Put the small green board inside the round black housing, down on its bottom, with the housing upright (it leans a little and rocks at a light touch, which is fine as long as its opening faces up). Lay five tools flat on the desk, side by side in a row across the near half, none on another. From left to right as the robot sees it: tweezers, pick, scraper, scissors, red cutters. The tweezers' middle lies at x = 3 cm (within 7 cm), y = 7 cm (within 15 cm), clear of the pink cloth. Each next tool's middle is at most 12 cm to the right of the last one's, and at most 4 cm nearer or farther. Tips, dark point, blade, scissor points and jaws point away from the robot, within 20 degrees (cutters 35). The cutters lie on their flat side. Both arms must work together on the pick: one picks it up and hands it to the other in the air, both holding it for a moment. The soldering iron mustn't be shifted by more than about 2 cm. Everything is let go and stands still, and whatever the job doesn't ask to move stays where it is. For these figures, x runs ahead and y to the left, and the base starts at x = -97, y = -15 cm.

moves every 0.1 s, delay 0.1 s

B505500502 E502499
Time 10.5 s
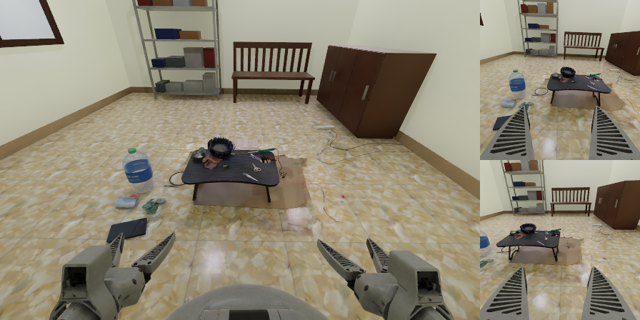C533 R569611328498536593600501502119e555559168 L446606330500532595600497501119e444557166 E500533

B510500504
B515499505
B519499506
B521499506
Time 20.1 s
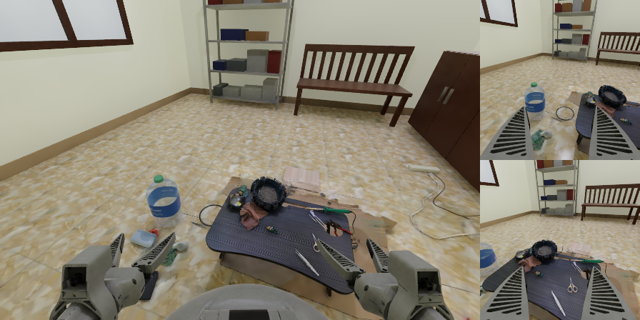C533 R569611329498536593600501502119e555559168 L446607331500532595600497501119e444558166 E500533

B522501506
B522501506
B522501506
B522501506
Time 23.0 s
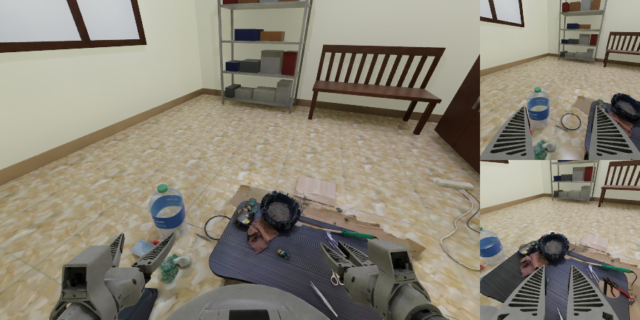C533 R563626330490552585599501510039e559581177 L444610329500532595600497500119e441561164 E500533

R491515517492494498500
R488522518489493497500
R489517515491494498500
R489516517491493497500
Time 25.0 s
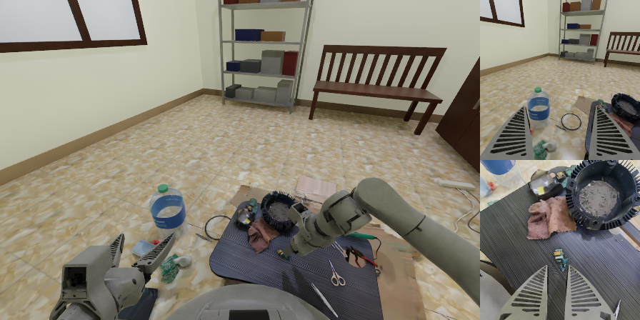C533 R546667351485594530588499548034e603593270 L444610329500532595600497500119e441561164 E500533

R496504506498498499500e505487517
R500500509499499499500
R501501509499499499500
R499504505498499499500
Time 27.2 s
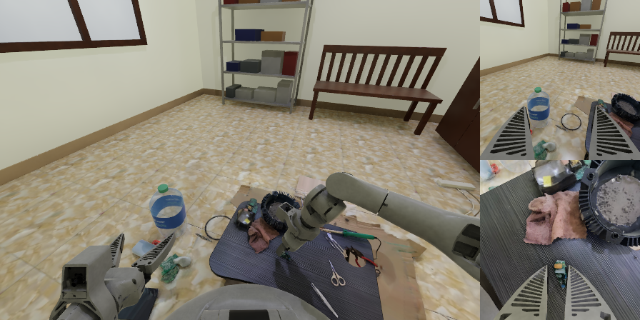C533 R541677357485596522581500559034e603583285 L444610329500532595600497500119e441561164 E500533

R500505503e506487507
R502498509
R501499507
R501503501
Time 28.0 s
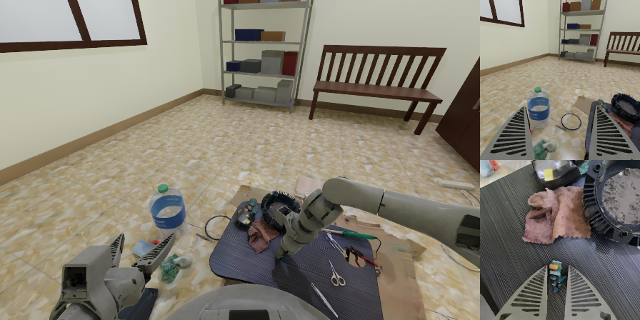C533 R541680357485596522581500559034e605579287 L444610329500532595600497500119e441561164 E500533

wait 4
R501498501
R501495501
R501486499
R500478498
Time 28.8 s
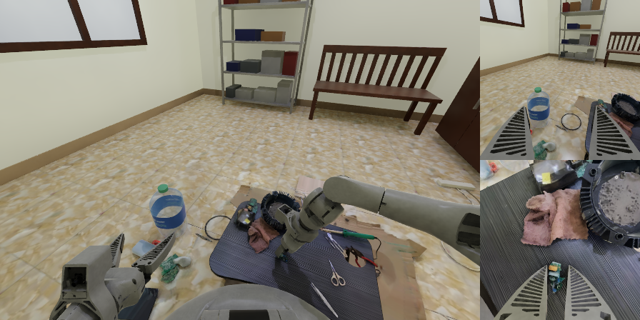C533 R541679358485596522581500559034e606578287 L444610329500532595600497500119e441561164 E500533

R502475491500506500500e511489498
R504476483500512499500e516490491
R505486490501508499500
R502495498
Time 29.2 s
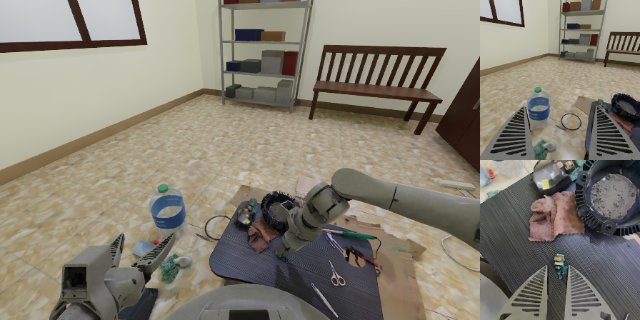C533 R542671353487597523586500551034e609575286 L444610329500532595600497500119e441561164 E500533

hold
hold
hold
R496508503500501500500
R495515506
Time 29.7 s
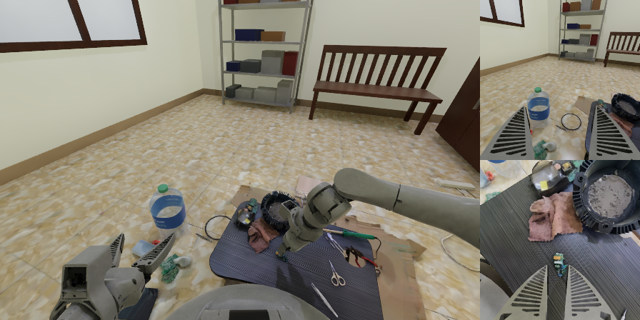C533 R542670353487596523587499550034e610574286 L444610329500532595600497500119e441561164 E500533

R495515505500502500500
R495512505
R496510506500502500500
R495508505
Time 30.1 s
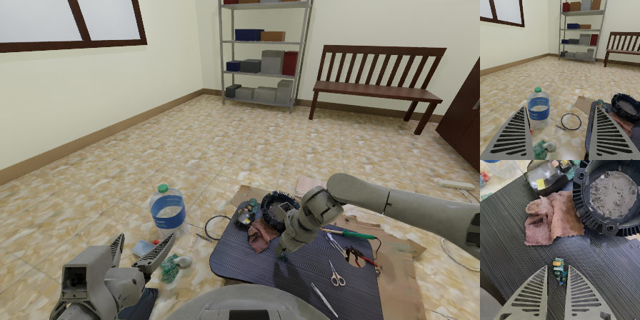C533 R540675356488596524588499548034e607577287 L444610329500532595600497500119e441561164 E500533

R496507504
R498507502
R500507500
R500505499
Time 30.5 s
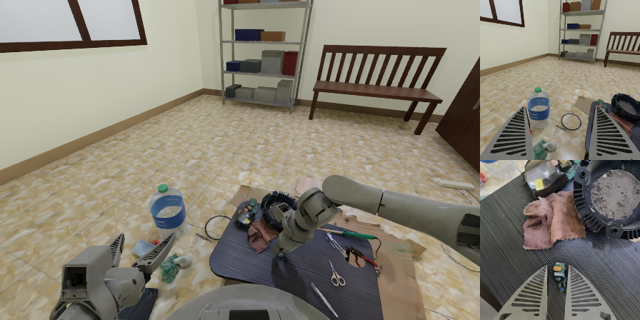C533 R539678357488596524588499547034e605578287 L444610329500532595600497500119e441561164 E500533

R500504499
R500505500
R500505500
R500504500
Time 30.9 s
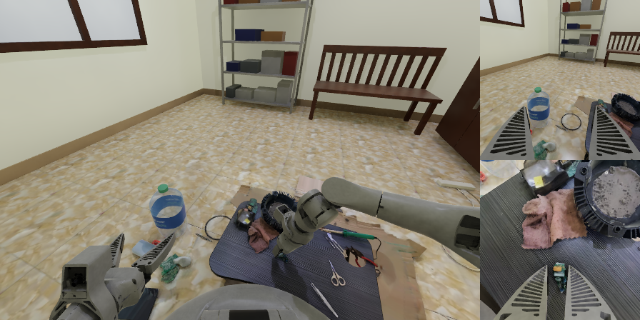C533 R539679357488596524588499547034e605578287 L444610329500532595600497500119e441561164 E500533

R500502500e501496502
R500502500e502496502
R500498503
R500498502
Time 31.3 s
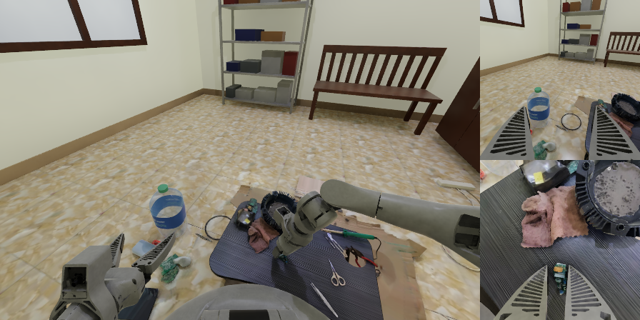C533 R539681357488596524588499547034e605578288 L444610329500532595600497500119e441561164 E500533

hold
hold
hold
R500500500500501500495
R500501499500501500495
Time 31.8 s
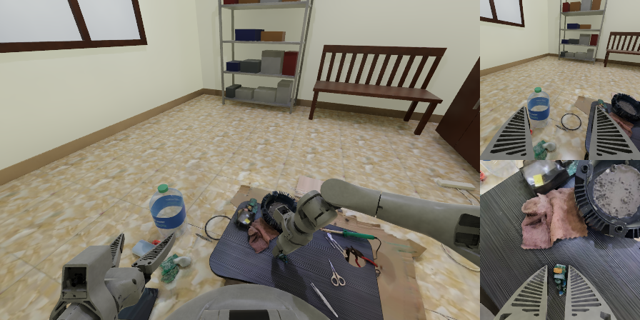C533 R539680357488596524588500547034e605578288 L444610329500532595600497500119e441561164 E500533

R501501500500500500492
R501501499500500500492
R501501500500500499492
R501501500500500499492
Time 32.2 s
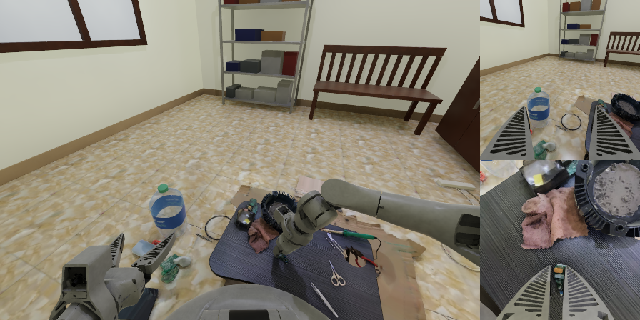C533 R539680357488596524589500546022e605578288 L444610329500532595600497500119e441561164 E500533

R499500499500500500492
R500500499500500500492
R499500500500500500495
R499499500500500500495
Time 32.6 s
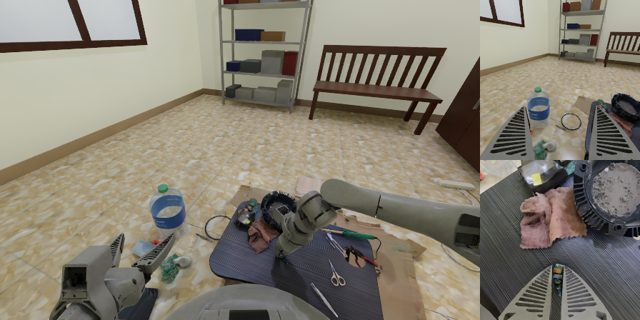C533 R539680357488596524589499546017e605578288 L444610329500532595600497500119e441561164 E500533

R499498500500500500506
R500496500
R499492500
R500489501
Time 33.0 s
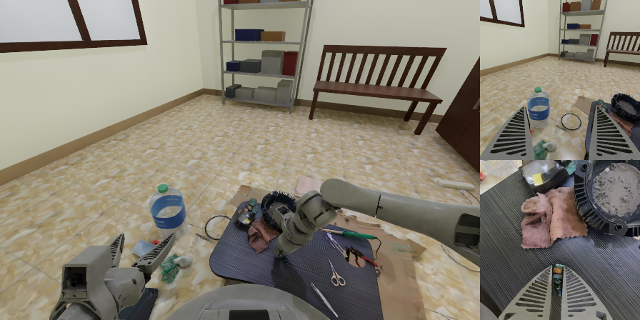C533 R539680357488596524589499546017e605578288 L444610329500532595600497500119e441561164 E500533

R500485502
R500482503
R500487504
R500493504
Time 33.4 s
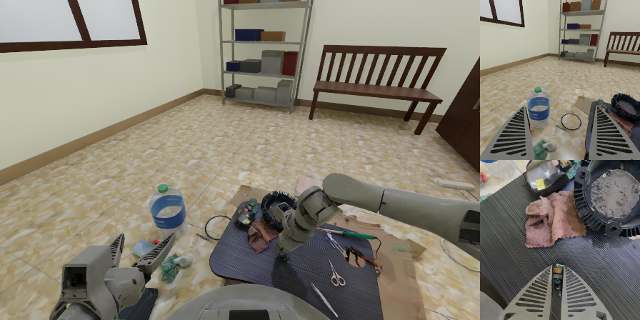C533 R539675356489597523589499546017e606576288 L444610329500532595600497500119e441561164 E500533

R500497503
R500497502
R500497502
R500497503
R500498502
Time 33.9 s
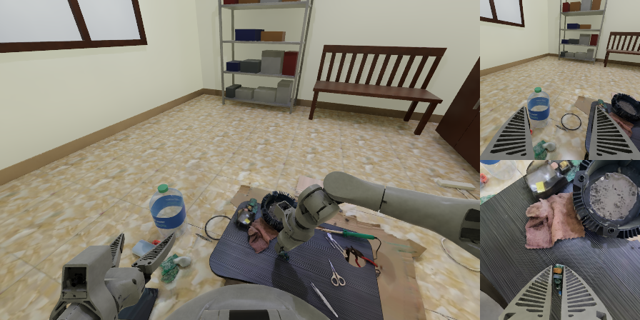C533 R539675357489596524589499546017e606576289 L444610329500532595600497500119e441561164 E500533

hold
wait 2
R500483503
R501466506501500500500
R504469522504500501500
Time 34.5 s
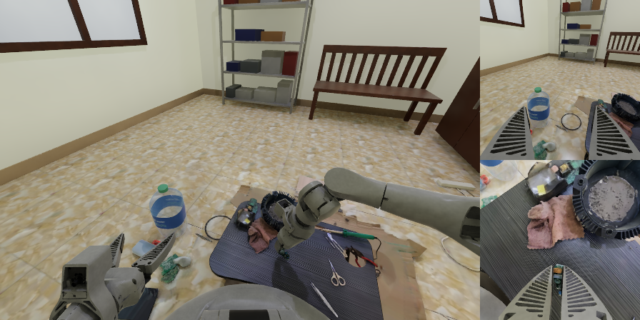C533 R539670357488597523589500546017e607575289 L444610329500532595600497500119e441561164 E500533

R506481532505500501500
R506490528504500501500
R504493530505500501500
R505496534505500501500
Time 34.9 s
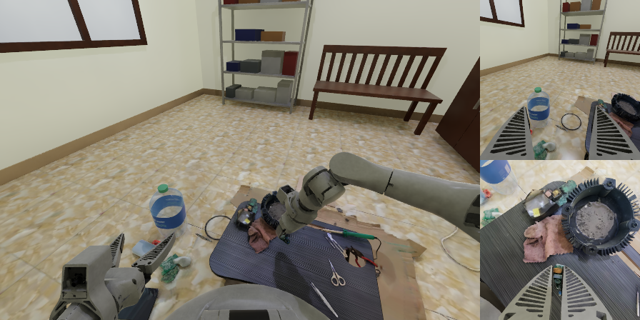C533 R540663367486595529589499546017e607571292 L444610329500532595600497500119e441561164 E500533

R505497531504500501500
R505496532505500501500
R505496535505500501500
R504496532505501501500
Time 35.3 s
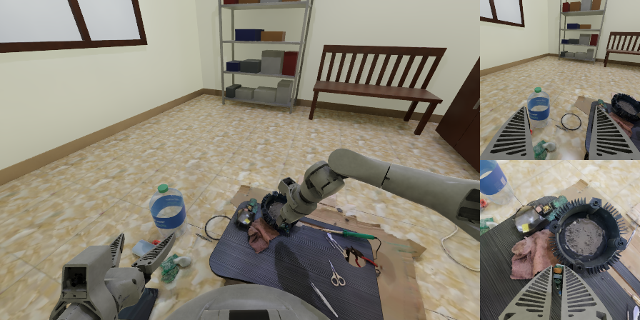C533 R542662380485593534588497547017e605571294 L444610329500532595600497500119e441561164 E500533

R503496533505501502500
R504497536505500502500
R505498531504500501500
R503503529504500501500
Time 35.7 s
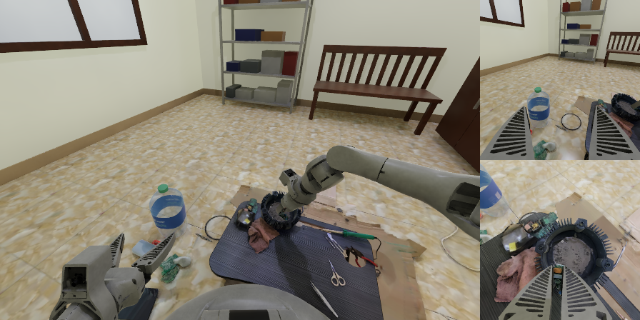C533 R544660393483590541589496546017e603570297 L444610329500532595600497500119e441561164 E500533

R503506529504500501500
R502506521503500500500
R500510513
R499515509
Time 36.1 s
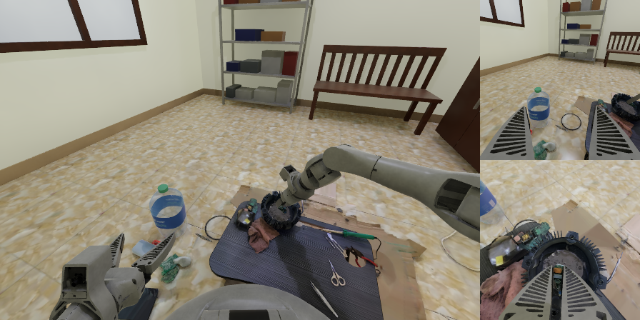C533 R545661402482588544589495545017e599570299 L444610329500532595600497500119e441561164 E500533

R500514507501500500500
R499512504
R500513502
R500514500
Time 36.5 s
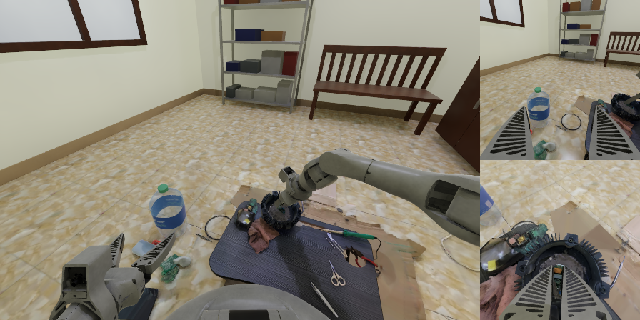C533 R545665405482587546589495545017e597571300 L444610329500532595600497500119e441561164 E500533

R500511500
R500510500
R500509500
R500508499
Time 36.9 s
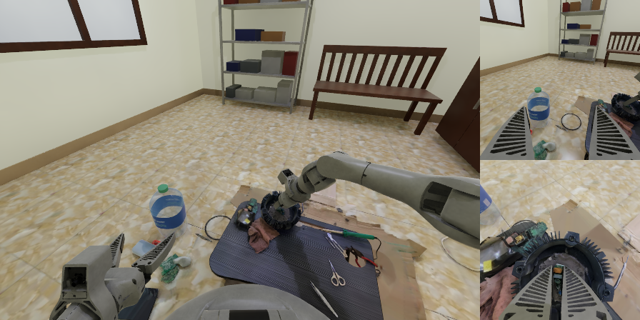C533 R544668406482587545589495545017e595572300 L444610329500532595600497500119e441561164 E500533

R500508499
R501508499
R501507499
R501506499
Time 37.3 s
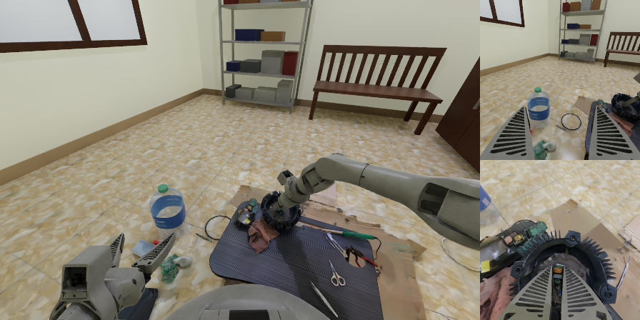C533 R544670406482587545589495545017e595573300 L444610329500532595600497500119e441561164 E500533

R501505499
R501505498
R501504498
R501504498
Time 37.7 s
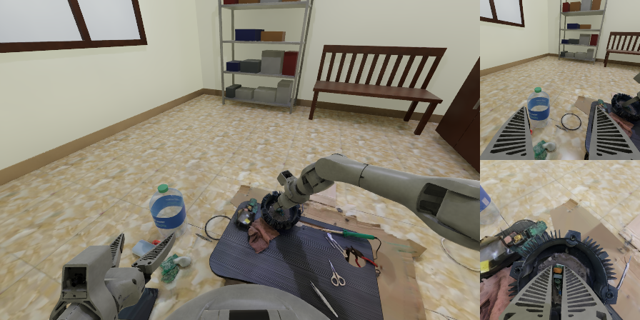C533 R544670406482587545589495545017e594573300 L444610329500532595600497500119e441561164 E500533

R501502499
hold
hold
hold
R500500500500500500516
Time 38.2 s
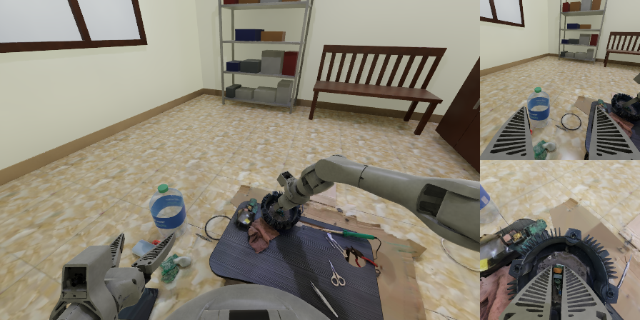C533 R544671406482587545589495545017e594573300 L444610329500532595600497500119e441561164 E500533

R500500500500500500516
R500500500500500500511
hold
hold
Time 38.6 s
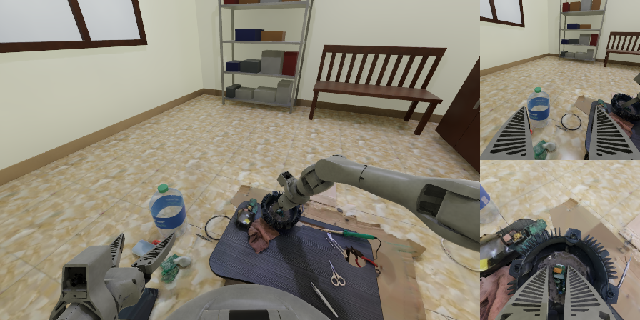C533 R544671406482587545589495545031e595573300 L444610329500532595600497500119e441561164 E500533

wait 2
R500498500
R500496499
R501484496
R502473494
R506468486499500500500
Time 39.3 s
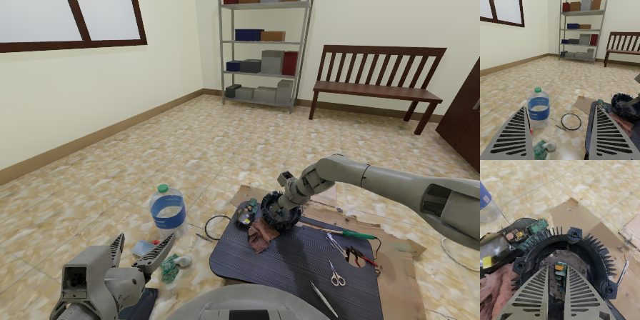C533 R544668404482588545589495546031e597572299 L444610329500532595600497500119e441561164 E500533

R509469477498500499500
R512483470497500499500
R513495467496500498500
R513503465496500498500
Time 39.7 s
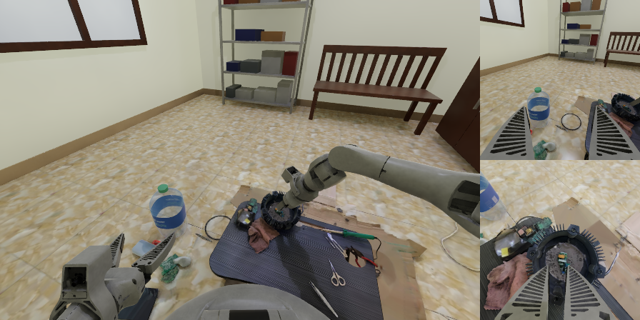C533 R547660395483589542589495546031e604569296 L444610329500532595600497500119e441561164 E500533

R511503466496500499500e514504484
R512504465495500499500e513504484
R512508462494500498500
R511506463495500498500
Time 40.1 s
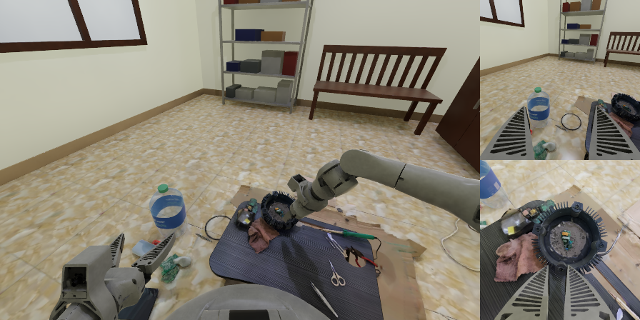C533 R552661381485592537588496547031e610570290 L444610329500532595600497500119e441561164 E500533

R511504465496500498500
R512504465496499498500
R512504465496499498500
R512503465495500498500
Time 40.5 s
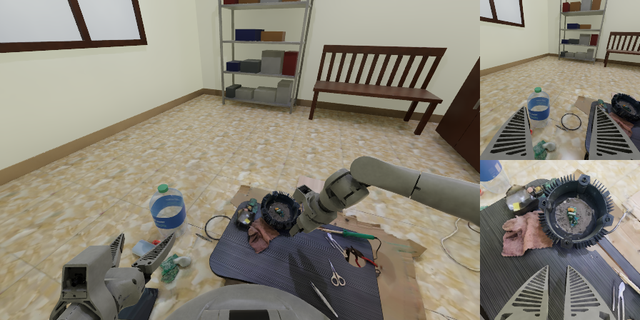C533 R555664367487594531588496548031e615569284 L444610329500532595600497500119e441561164 E500533

R511504466495500498500
R511504466496500498500
R511505464496500498500
R511505465495500499500
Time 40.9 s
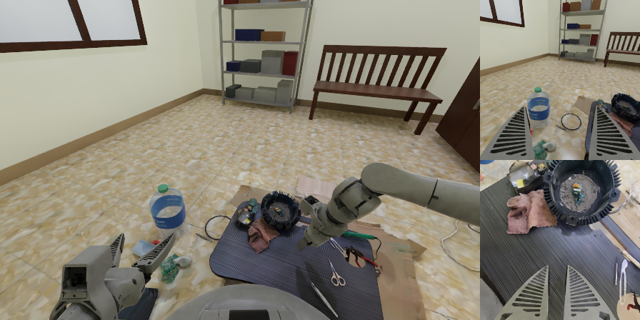C533 R560666354490596525588497548031e619568279 L444610329500532595600497500119e441561164 E500533

R511505464495500499500
R512505463495500498500
R511506463495499498500
R511506464496499498500
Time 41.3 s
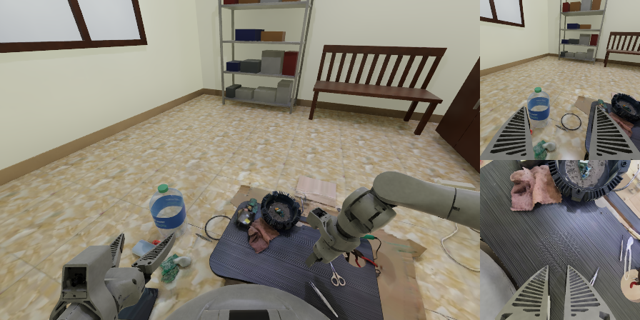C533 R564668340492598519587498549031e624565273 L444610329500532595600497500119e441561164 E500533

R511506463495500498500
R510505466495500498500
R506502479
R505502482498500499500
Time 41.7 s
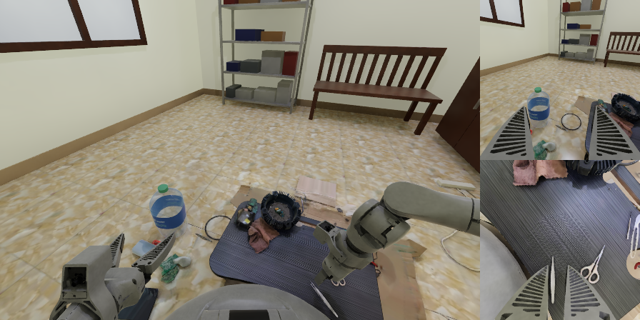C533 R568670327494599514587498549031e627563267 L444610329500532595600497500119e441561164 E500533

R505502482
R504502482498500499500
R504502485497500499500
R503502488
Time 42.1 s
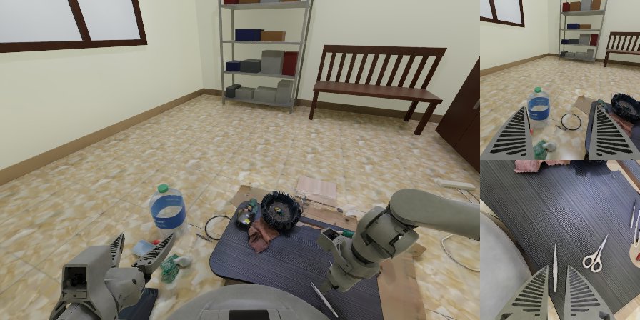C533 R569670321495599512587498549031e628562264 L444610329500532595600497500119e441561164 E500533

R503501489
R502501491
R502501493
R502501494499500500500
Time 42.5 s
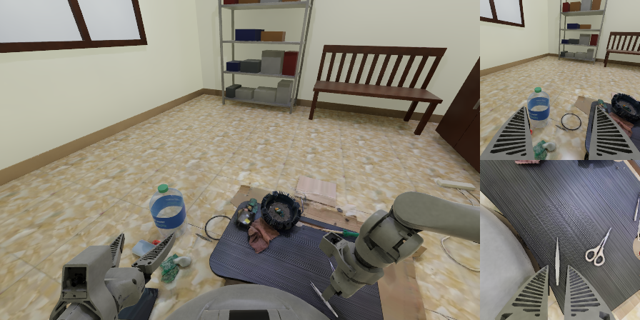C533 R570671318495599510587499549031e629561263 L444610329500532595600497500119e441561164 E500533

R502501493
R502500494
R501500495
hold
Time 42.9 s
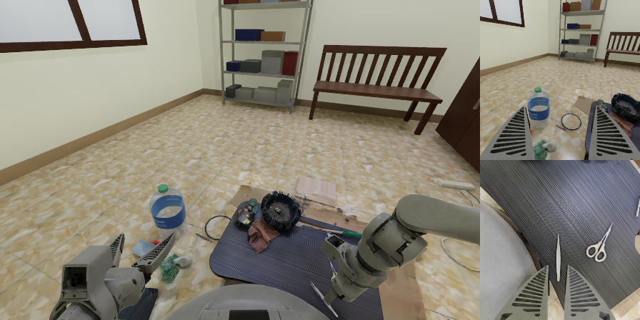C533 R571671315495599509587499549031e629561262 L444610329500532595600497500119e441561164 E500533

hold
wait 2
R498508505499500499495
R497514508499500499495
R496513507
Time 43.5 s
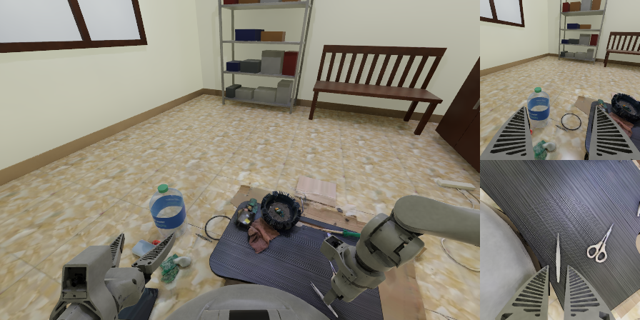C533 R571673316496600509587499549028e628562263 L444610329500532595600497500119e441561164 E500533

R496511506
R496509505
R496508505
R497506504
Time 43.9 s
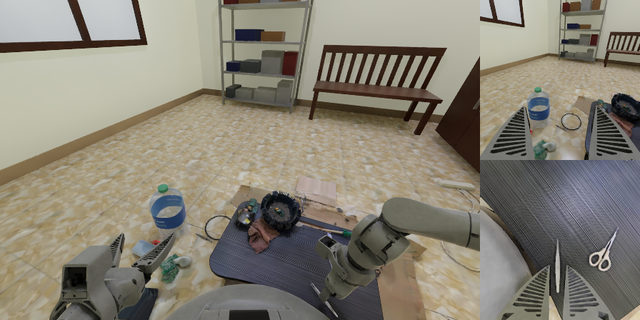C533 R569677319496600509587499549026e626566265 L444610329500532595600497500119e441561164 E500533

R498506502
R500506500
R500505499
R500504499
